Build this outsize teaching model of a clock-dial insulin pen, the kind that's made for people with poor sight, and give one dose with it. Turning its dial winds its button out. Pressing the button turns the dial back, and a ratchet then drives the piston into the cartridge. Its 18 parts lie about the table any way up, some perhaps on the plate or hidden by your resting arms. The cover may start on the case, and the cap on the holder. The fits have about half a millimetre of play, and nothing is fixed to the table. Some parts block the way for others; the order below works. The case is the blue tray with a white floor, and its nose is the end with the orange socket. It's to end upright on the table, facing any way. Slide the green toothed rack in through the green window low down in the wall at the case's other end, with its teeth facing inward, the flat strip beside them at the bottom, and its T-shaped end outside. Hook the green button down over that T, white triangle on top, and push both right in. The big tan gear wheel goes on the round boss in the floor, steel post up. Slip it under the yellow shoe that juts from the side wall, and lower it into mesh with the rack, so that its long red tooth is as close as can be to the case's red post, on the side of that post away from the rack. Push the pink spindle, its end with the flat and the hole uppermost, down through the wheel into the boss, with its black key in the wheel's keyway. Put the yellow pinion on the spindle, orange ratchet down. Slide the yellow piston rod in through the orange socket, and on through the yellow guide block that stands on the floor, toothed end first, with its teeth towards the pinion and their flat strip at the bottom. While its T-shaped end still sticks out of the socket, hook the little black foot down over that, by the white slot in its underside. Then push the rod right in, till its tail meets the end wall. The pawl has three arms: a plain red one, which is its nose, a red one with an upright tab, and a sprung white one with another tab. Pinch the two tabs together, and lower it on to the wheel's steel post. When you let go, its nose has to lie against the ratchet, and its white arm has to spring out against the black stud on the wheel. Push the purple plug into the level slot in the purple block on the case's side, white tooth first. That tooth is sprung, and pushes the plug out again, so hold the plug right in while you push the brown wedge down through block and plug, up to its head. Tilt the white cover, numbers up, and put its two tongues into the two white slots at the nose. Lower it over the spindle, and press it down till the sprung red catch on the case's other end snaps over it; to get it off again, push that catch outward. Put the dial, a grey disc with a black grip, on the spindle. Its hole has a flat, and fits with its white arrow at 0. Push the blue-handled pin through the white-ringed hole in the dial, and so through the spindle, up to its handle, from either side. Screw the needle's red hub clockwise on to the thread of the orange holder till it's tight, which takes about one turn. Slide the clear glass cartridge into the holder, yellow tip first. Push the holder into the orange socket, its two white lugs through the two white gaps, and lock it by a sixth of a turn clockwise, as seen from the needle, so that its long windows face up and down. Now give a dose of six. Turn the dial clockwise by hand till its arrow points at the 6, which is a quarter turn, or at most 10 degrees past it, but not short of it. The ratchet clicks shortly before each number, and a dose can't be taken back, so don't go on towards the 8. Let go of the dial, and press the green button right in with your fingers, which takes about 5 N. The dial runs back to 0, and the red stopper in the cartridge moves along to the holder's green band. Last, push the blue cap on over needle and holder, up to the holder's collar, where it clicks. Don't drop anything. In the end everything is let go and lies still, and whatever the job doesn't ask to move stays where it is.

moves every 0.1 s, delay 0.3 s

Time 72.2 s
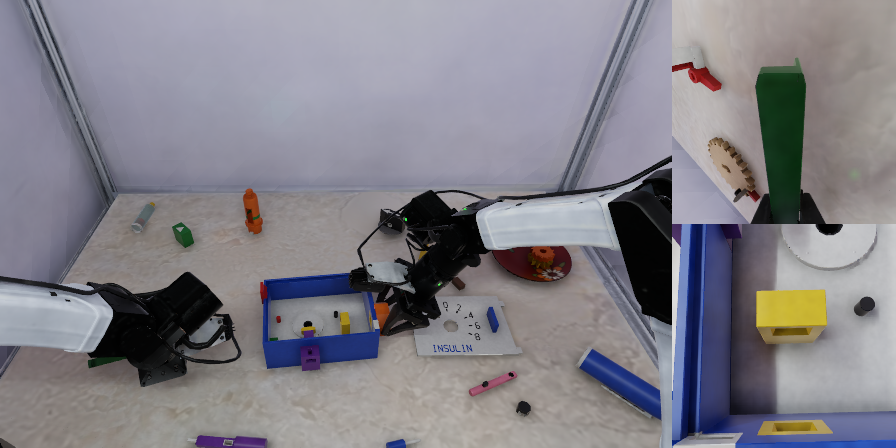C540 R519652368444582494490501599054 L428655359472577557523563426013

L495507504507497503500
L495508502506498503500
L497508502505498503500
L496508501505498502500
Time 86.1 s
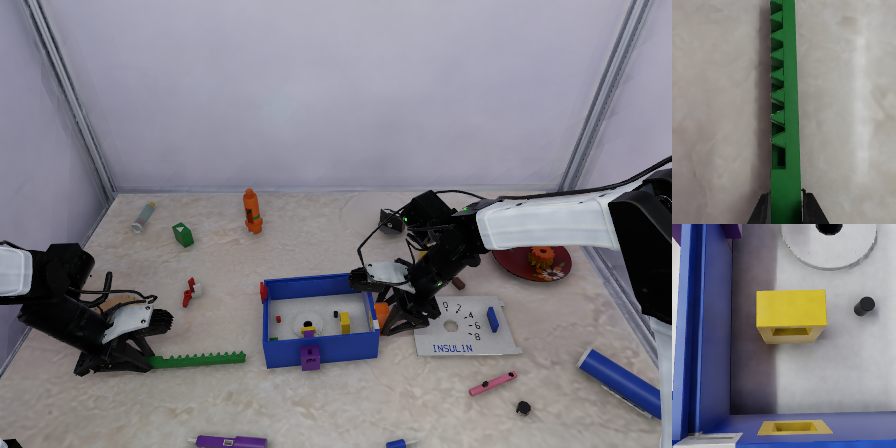C540 R519652368444582494490501599054 L423658352555583506509502400016

L513501504499497496500
L511501503498497496500
L509501502498497497500
L506501501498497497500
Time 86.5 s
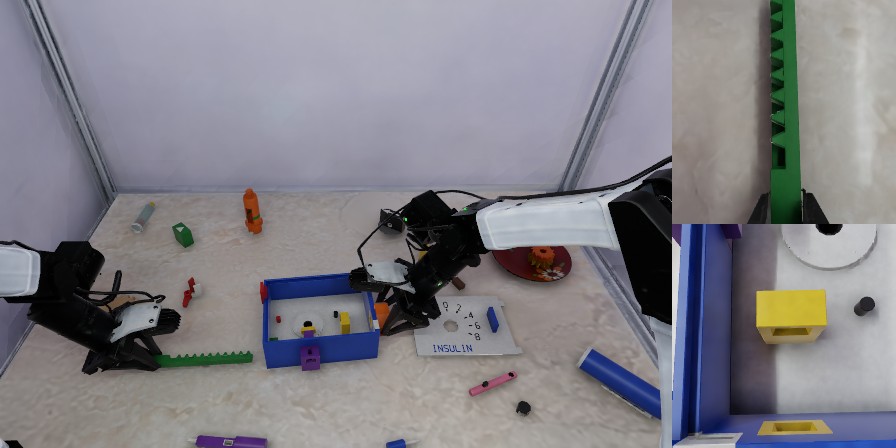C540 R519652368444582494490501599054 L426658352555583506508502400016

L505500501498497497500
L505500501498497496500
L505500501498498496500
L505500501499498497500
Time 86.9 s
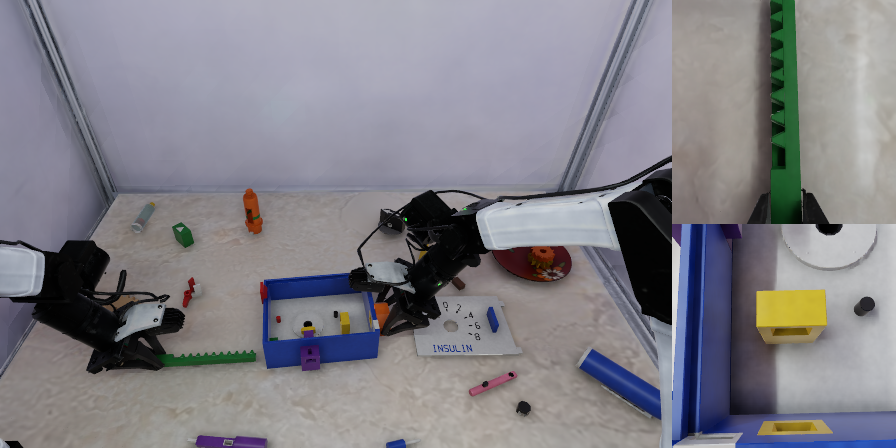C540 R519652368444582494490501599054 L427658353555584506508502400016

L505499500499499497500
L505498500500499497500
L504498499500500497500
L503499499
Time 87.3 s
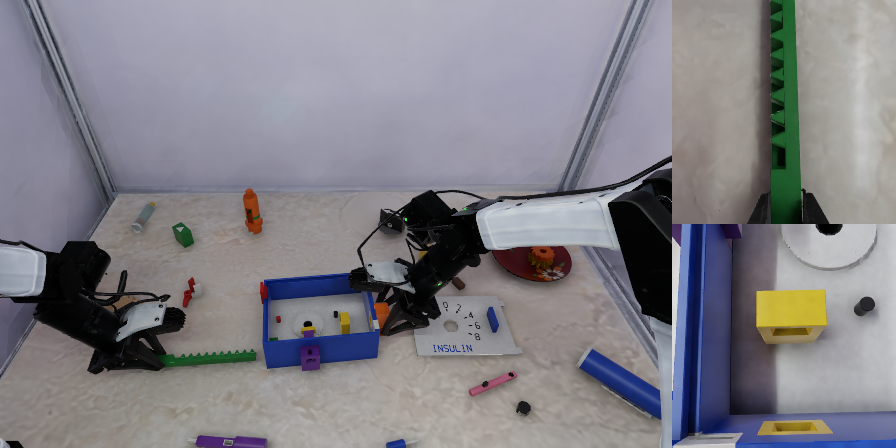C540 R519652368444582494490501599054 L427659353555584506510501401016

L502499498
L501500498
L500501498
L500501498
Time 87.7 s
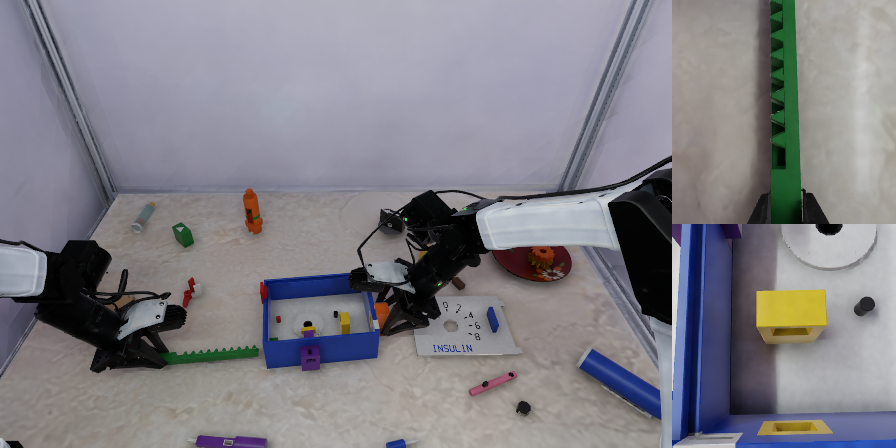C540 R519652368444582494490501599054 L428658353556582507511501401016

hold
hold
hold
hold
